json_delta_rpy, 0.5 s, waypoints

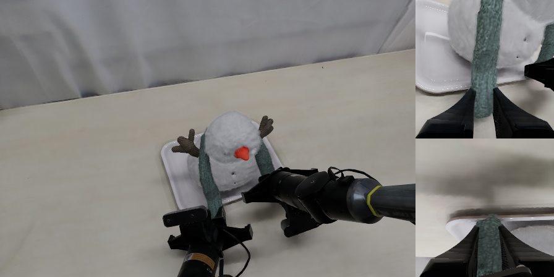R 388 -146 34, 57 9 -82, -17 99 -1, 20. L 331 -17 40, 78 -35 -52, -16 -91 39, 18. Camera 92 41 668, 56 -10 -82, -17 -99 0

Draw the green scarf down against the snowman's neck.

{"right": {"position": {"x": -4.6, "y": -3.0, "z": 1.0}, "rotation": {"roll": -0.3, "pitch": 1.1, "yaw": 0.8}, "grip": 0.00}, "left": {"position": {"x": -0.1, "y": 0.3, "z": 0.2}, "rotation": {"roll": -0.4, "pitch": -0.1, "yaw": 0.2}, "grip": 0.00}}
